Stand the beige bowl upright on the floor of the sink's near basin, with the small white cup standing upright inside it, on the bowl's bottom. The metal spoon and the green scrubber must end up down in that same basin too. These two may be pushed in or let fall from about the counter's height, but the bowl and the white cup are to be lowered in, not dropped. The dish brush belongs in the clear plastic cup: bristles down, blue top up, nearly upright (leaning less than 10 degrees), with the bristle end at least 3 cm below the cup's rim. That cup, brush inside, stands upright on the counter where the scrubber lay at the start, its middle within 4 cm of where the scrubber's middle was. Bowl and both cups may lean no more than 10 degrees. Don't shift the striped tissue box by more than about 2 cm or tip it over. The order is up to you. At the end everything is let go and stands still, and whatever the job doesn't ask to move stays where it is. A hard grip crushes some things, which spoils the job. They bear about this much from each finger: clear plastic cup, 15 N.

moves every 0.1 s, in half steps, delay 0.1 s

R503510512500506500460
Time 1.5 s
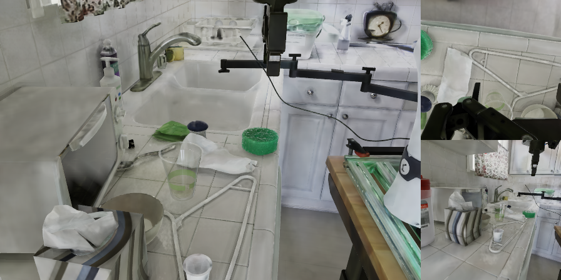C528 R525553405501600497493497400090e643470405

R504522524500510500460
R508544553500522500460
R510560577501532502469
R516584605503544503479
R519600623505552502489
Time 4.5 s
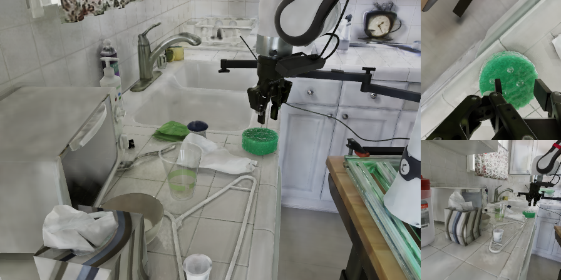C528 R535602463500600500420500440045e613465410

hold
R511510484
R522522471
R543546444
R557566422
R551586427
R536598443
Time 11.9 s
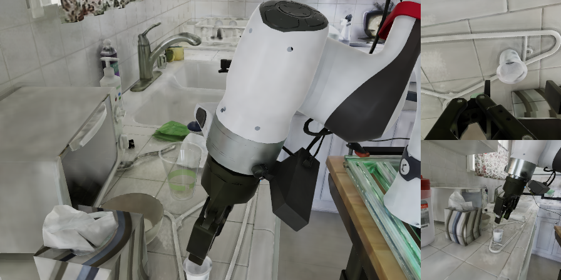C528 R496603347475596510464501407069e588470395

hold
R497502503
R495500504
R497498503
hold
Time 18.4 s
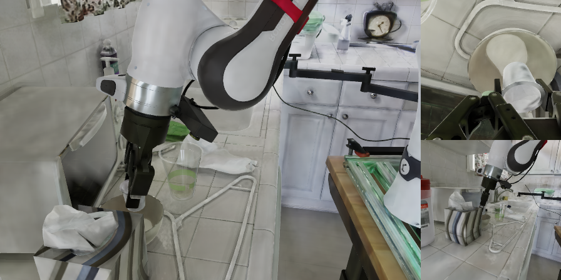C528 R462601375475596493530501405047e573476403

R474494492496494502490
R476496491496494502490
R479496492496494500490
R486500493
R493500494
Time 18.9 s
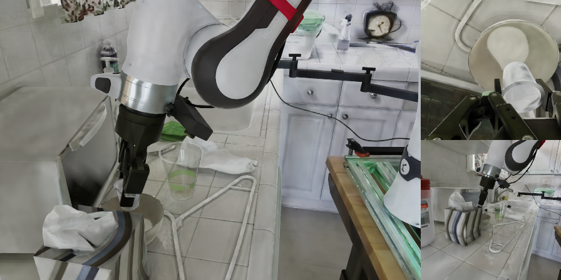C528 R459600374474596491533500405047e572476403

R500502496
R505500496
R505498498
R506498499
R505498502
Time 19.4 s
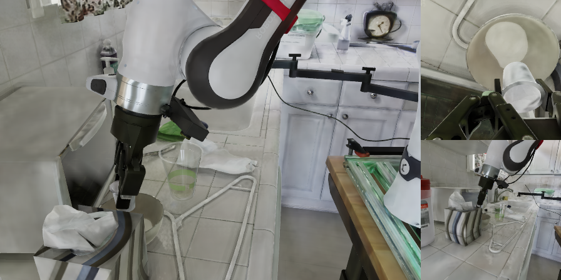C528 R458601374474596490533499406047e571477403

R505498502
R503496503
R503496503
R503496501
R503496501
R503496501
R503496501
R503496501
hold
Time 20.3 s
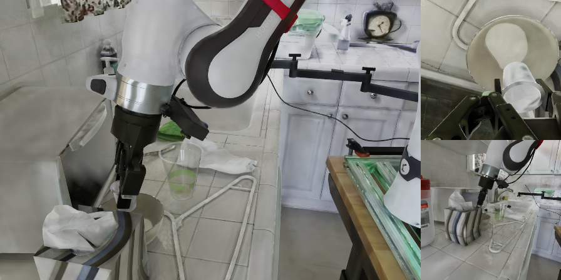C528 R458600374475596491533499406047e571477403

hold
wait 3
R503522503
R504540505
R504568505
R498590505
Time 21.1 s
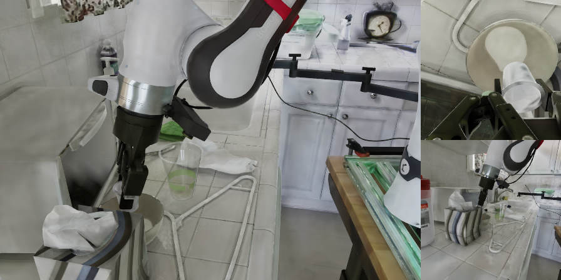C528 R460603374476597491533499406047e570478403

R491594504
R486588504502502505490
R483568501503500507490
R481550497503500507490
R482532495501502506490
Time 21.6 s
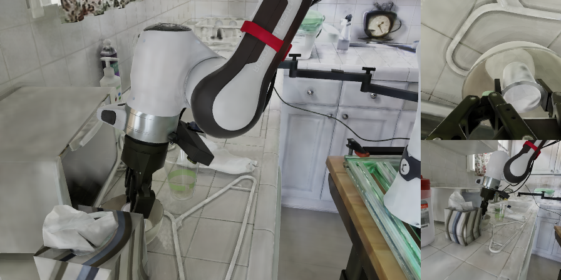C528 R461616375477597490534498406047e565481404

R483520497501502506490
R481516497502502505490
R481514497502502505490
R481516497502502505490
R481516497502502505490
R481518497502502505490
R481518497502502505490
R481516497502502505514
R481516497501502506513
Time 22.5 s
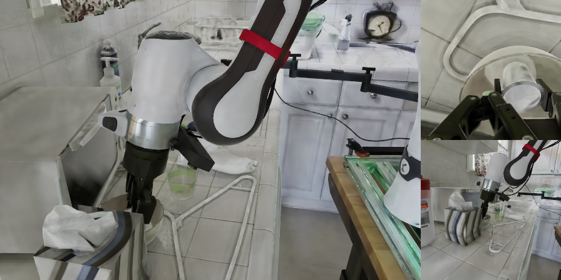C528 R462617375477597490534498406047e563483404

R481514497501502506513
R483514497502502505507
R488512497
R490506498
R495500498
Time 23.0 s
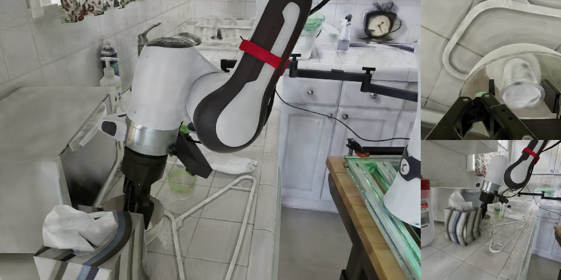C528 R459619374474596491533500406060e562484403

R498496501
R500496504
R503498503
R505498502
R504498500
R504498500
R504498500
R504498500
R504498500
R504498500
R504498500
R504498500
R504498500
R504498500
R504498500
R504498500
R504498500
R503498501
hold
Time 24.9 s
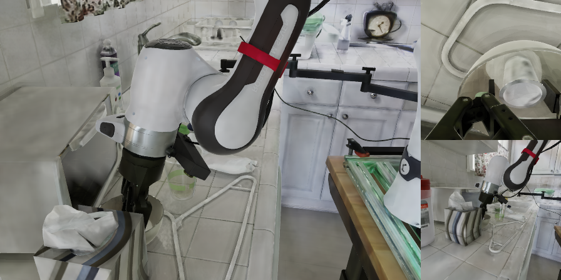C528 R459619375474596492533501405060e561484402

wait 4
R507480501
R512460503
R520428506
R528402509499498498500
R532400508502486495471
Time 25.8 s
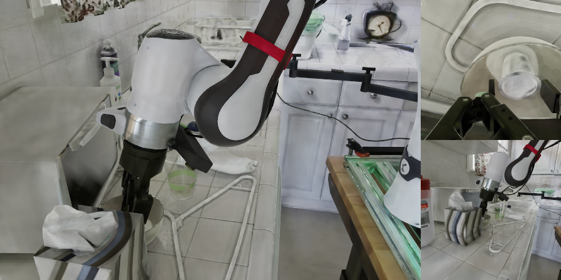C528 R460612375474596492532501405060e566481403

R533408505505474491471
R536430502513452485474
R538448496520434480485
R538472492526416480495
R533488490530406480500
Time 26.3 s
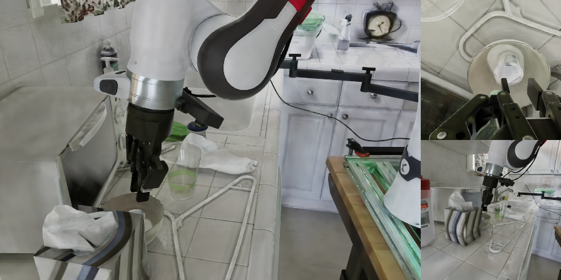C528 R467599376483598496553506416030e576474403

R529502491535400485500
R525510493539398489500
R525510491539398494500
R527508488539400498500
R527504488533410501500
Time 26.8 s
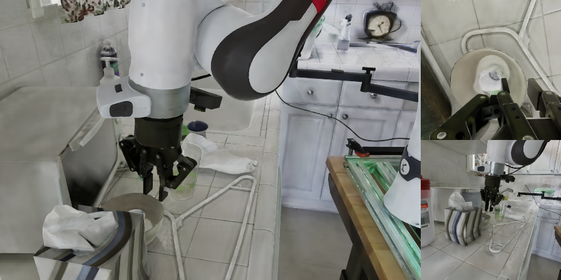C528 R474600376487598515594517470030e578473401

R528498490528422505500
R519494489520438506500
R513492490512452508500
R506492489507464506500
R501494488502472505500
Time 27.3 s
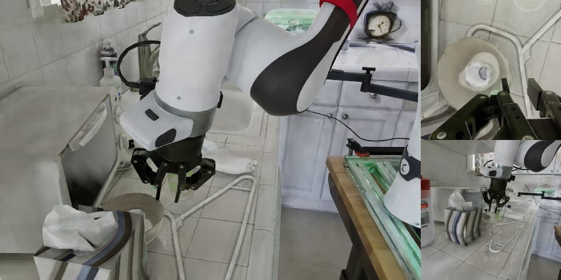C528 R479600376479595524598520507030e582472400

R496496486499480503500
R495496485497486503500
R494498485496490502500
R492498486496490502500
R491498484496490502500
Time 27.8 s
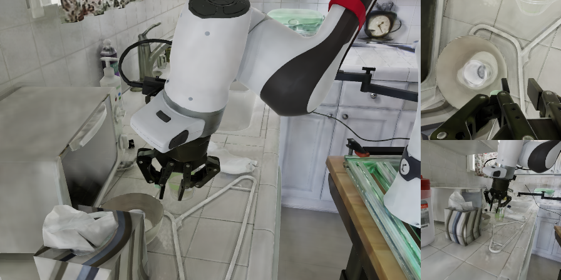C528 R480599376477594524597521513030e583471400

R492498488496492502500
R496500491
R498502496
hold
hold
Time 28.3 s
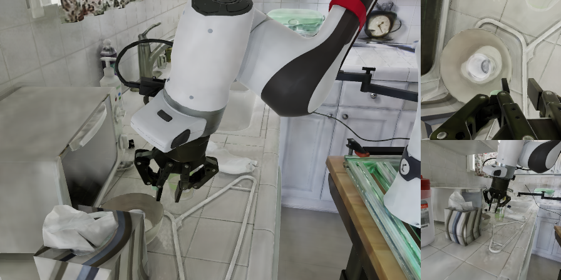C528 R479599374475594522596522516030e583471400

hold
hold
hold
hold
hold
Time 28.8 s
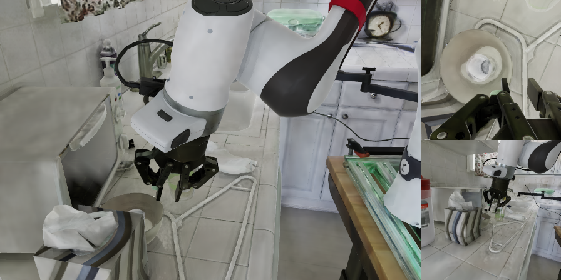C528 R479599374475594522596522516030e583471400

R497518503
R491536510
R486564517
R477586521
R473590518
R473584512
R471562504
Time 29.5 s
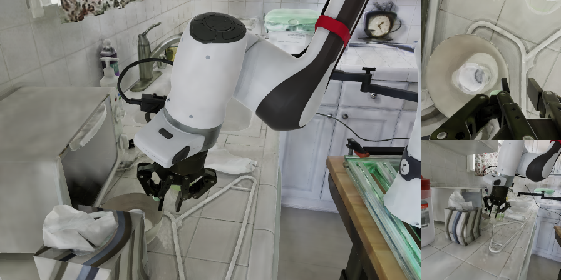C528 R478609378476595522596521517030e577474401

R471542500
R474524496502506504500
R478514495502506504500
R481510496502504504500
R481508497
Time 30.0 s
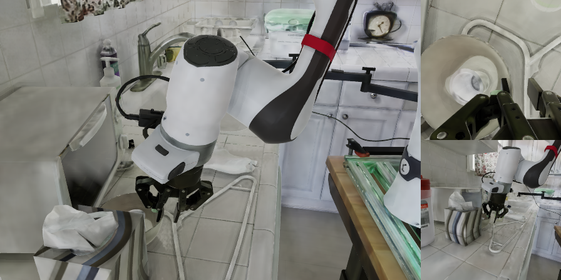C528 R477615379477595521597520517030e572477401

R482508499
R482508499
R486508498
R490508498
R496504500500502500470
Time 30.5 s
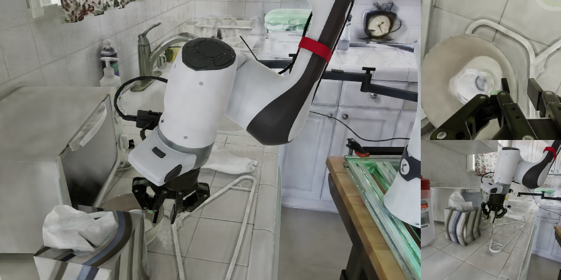C528 R475616379475594522596521516030e571477401

R498500501500502500470
R501498502502502499473
R503496501502500499484
R503496503502500499493
R505498502502500499494
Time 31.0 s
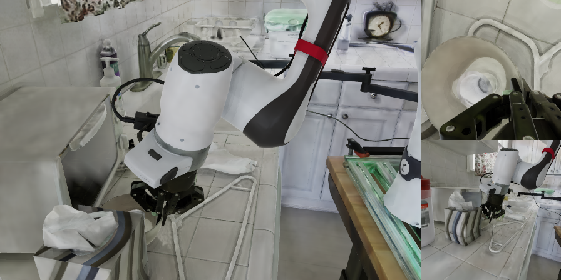C528 R474616379475594522596522515007e569478401

R505498502502500499494
R505498502
R505498502
R505498502
R505498502
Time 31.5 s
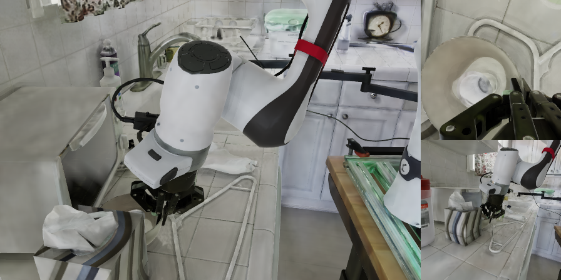C528 R474616379476594522596521515007e570478401

R505498502
R505498502
R505500502
R504500500
R504500500
R504500500
R504500500
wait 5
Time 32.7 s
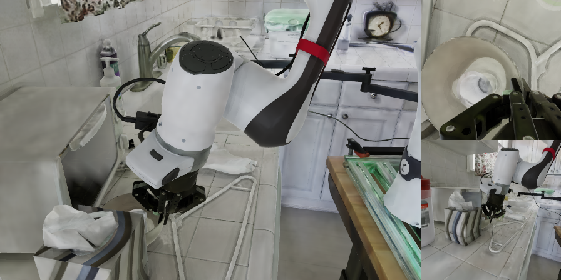C528 R475616379476594523597521515007e571477401

hold
R500480500
R500458500
R512418512
R525380526
R543346549
R560326565
R573316575
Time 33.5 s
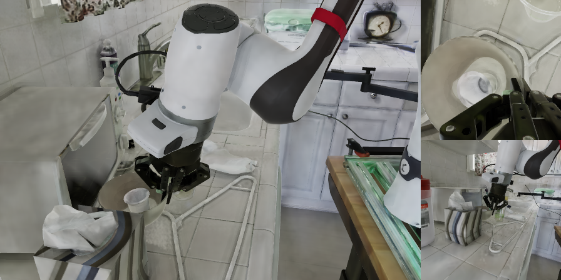C528 R478599383477595523597521513007e585471401

R580316576
R580324582498498501494
R579332590498500501494
R566366609496508502494
R553398619496514502494
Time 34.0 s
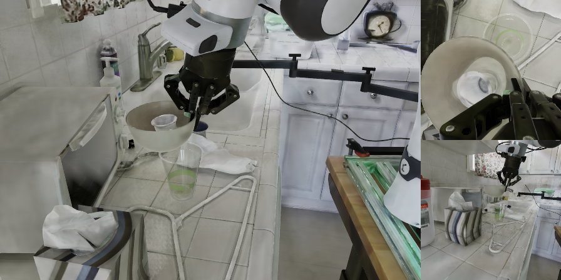C528 R492568399478594526597520510007e614465400

R533454638495524502494
R515496651495532502494
R497538661494538501494
R483562668496542502494
R465576669497546503494
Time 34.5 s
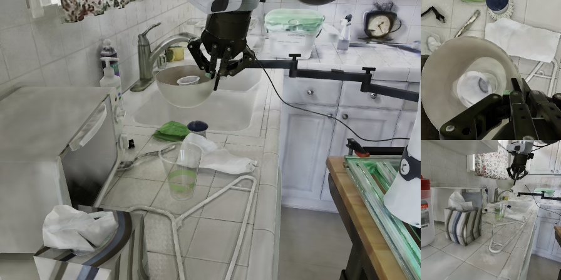C528 R499566427485594529597520488007e621465401

R457586668498548505494
R450588669498550505494
R445586671498550505494
R442584675498550505494
R439584678498550505494
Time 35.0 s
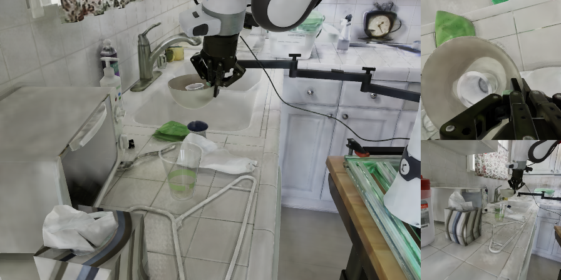C528 R499582457495594533588520457007e604466408

R439586683500552504494
R438590685500552504494
R433588685502552504494
R426588684502550505494
R407570660502546505494
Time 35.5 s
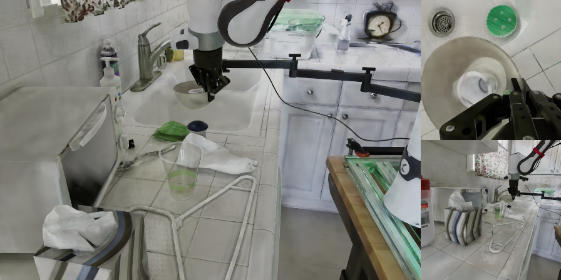C528 R496595484505595532571519432007e585472420

R389552635502544504494
R372526592501536502494
R361504557498530501494
R375494529498522501494
R391490511498514501494
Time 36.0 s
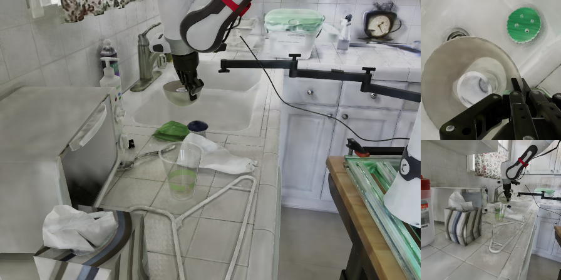C528 R482601502512594532552521417007e568484430

R417496504498510501494
R436500504498506501494
R455504507
R468508508
R475510509
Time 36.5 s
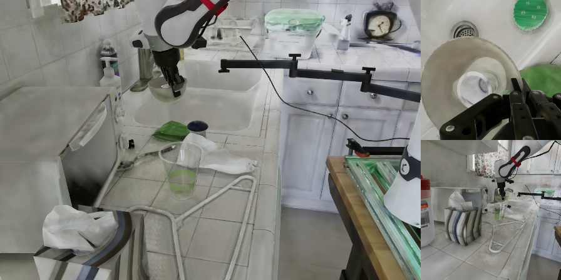C528 R471598502514594532548522415007e561490431

R479510507
R481508506
R481508506
R483508505
R487506506
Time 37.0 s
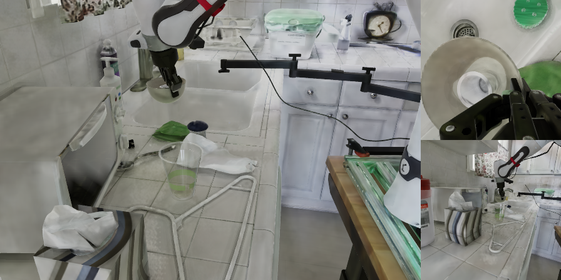C528 R469599502513594531547522414007e560491432

R494504505
R497500503
hold
R503496501
R504496500
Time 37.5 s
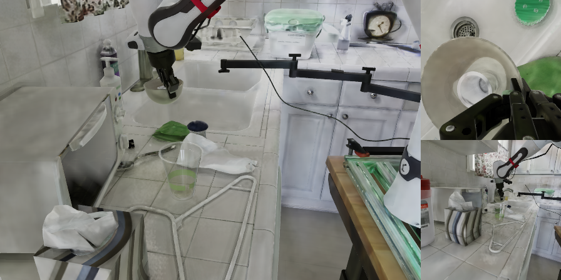C528 R468600503513594531547521414007e559493432

R504498500
R504498500
R504498500
R504498500
R504498498
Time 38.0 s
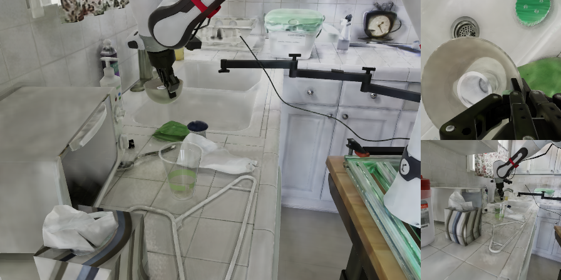C528 R468600503513594531548521415007e559493433

R504498498
R504498498
R504498498
R504498498
R504498498
R504498498
R504498498
R499512512498496501494
R493526525498490501494
R481554555499478503494
R464580582501470502494
R457616609502462504494
R450642629502460504494
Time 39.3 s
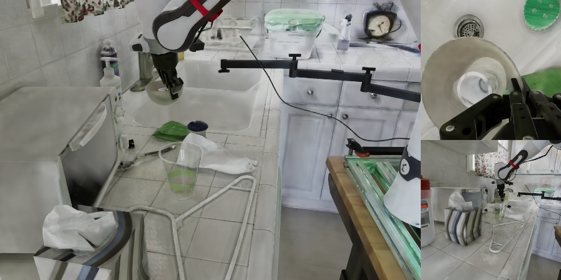C528 R469606511510595531558519421007e557497437

R472664633502468504494
R493674628502478504494
R521674607502498505494
R540668590504512505494
R544646564504536505494
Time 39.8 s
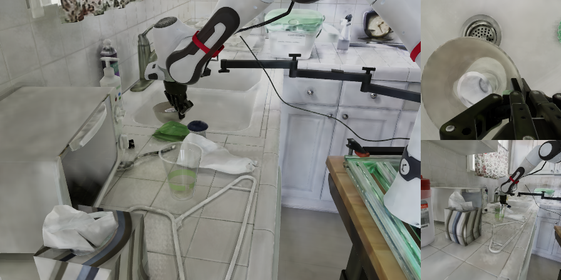C528 R473632530507595530566518427007e553512448

R542624545506556504494
R531596521507580506494
R523576503508596503494
R523562492507604501494
R518556487508606499494
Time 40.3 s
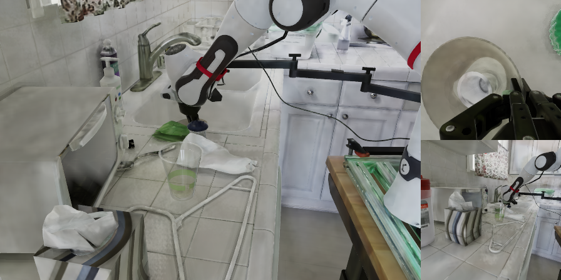C528 R486651535518595524531518407007e551525453

R515552489508594499494
R513552494508582499494
R507558501508560499494
R502564504507542497494
R495562504505526498494
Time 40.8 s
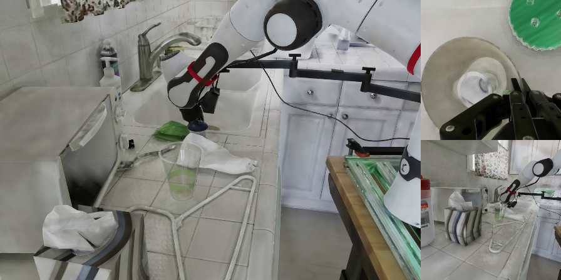C528 R491657532529595513481518403007e549534453

R492558506505516498494
R490544507506510499494
R491530509506508499494
R492520508506506499494
R492516508504506500494
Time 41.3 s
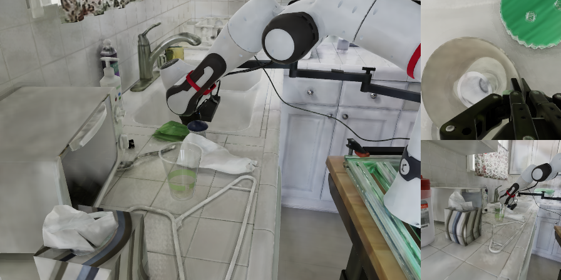C528 R491663532530595511475519405007e548541454

R494516507504506498494
R496518506504506498494
R496518506504504498520
R498514505504502498520
R497508503502502499519
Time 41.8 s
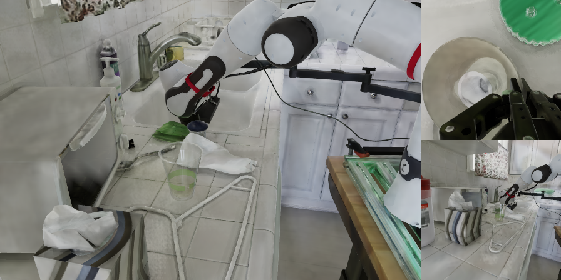C528 R490665532530594512473521406017e548543454

R499502503502500499509
hold
R502496499
R504496498
R504498498
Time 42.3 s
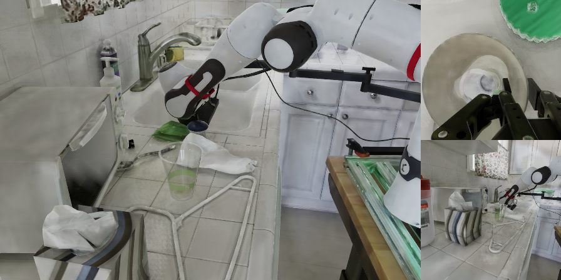C528 R490665533530594513473521406027e548545454

R504498498
R504498498
R504498498
R504498498
R504498498
R504498498
R503498497
R503498497
R501496497
R499496498
R499496498
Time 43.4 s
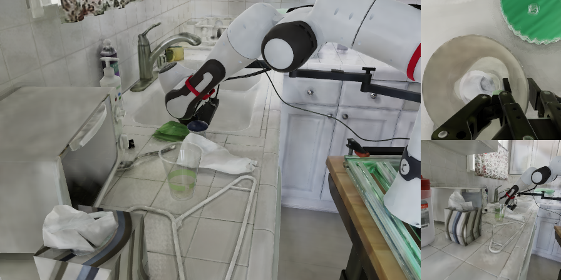C528 R490666533531594513473522406027e548545454

R499496498
hold
hold
hold
hold
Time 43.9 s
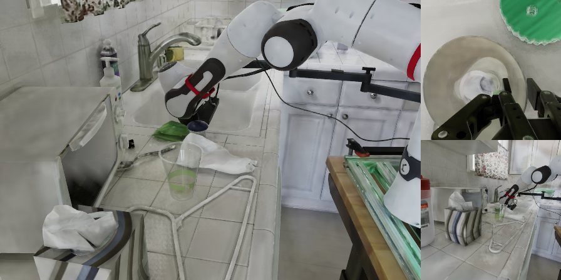C528 R490665532531594513473521406027e548543454

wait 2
R491482500
R485462496
R478440495500494500500
R475424493500490500500
R481430497501472497500
R489442500500454496500
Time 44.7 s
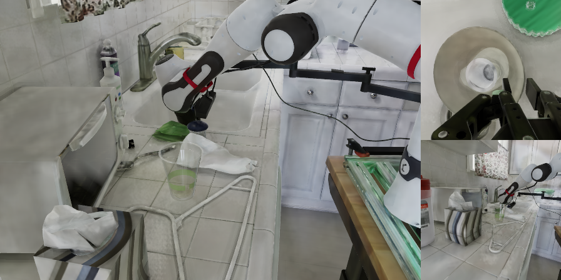C528 R486656533529594516477523406027e547538452

R491452509500430496500
R489458516503414497500
R485454515503404497500
R482446513503400497500
R467426499504410489500
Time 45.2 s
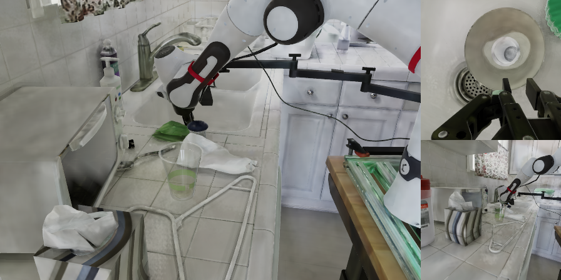C528 R481647538519592534526528408027e548527449

R452410486507422482500
R430388470512442473500
R410372459518456466500
R414372449518466468500
R420376448517470475500
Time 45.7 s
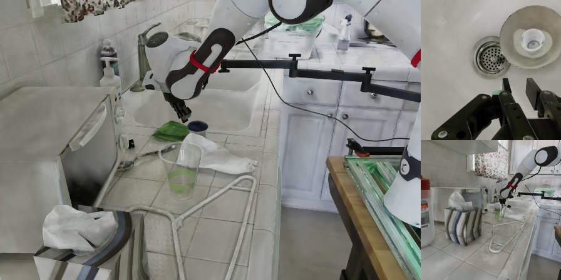C528 R471631534515587546559529425027e548517444

R445394439506470493524
R470408432494468507524
R503418413477464523521
R521424390465458535511
R541424357457462541500
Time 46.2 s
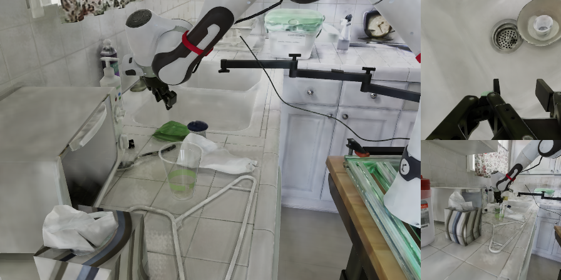C528 R458612518501587549573533440051e552503434

R554420336453468543500
R565420320462482537500
R568420314471494533500
R572428313482510523500
R574434316490524517500
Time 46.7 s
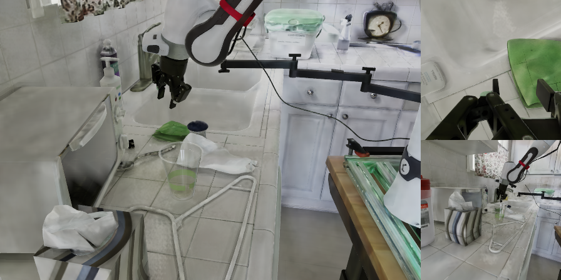C528 R466600487475593528571537440051e572481428

R574436321495538513500
R571436326500544511500
R566438333503550507500
R563440341504556505500
R546444346503560503500
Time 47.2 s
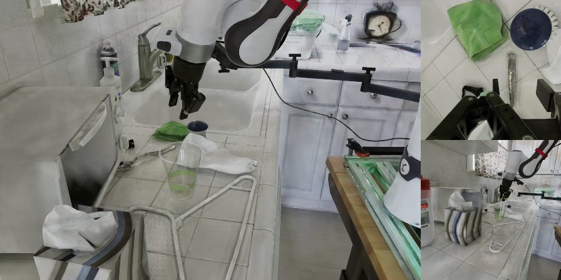C528 R477593454477592531555539426051e586470414

R530448346503564503500
R509458347503568501500
R492468348500570500500
R471478351497572499500
R457486353493572499500
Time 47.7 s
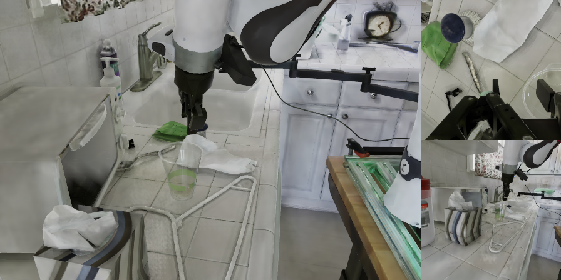C528 R486587420491592539519540410051e593468405

R449496371493564499500
R446504388492556497500
R451506415492544497500
R455504433492536497500
R461502452494526496500
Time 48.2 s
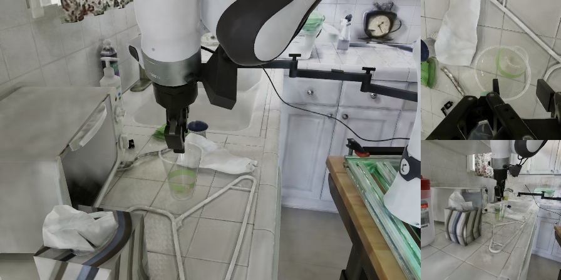C528 R483586401501592538491538408051e586470401

R468498462494520496500
R473496473496514495500
R475496478496510495500
R477494482496508495500
R477494484496508495500
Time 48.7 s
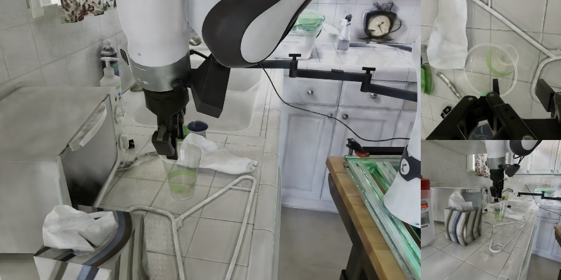C528 R481587397504593537484537409051e582472400

R479494483496506495500
R480496485496506495500
R476496486495504498500
R476494491
R481490496
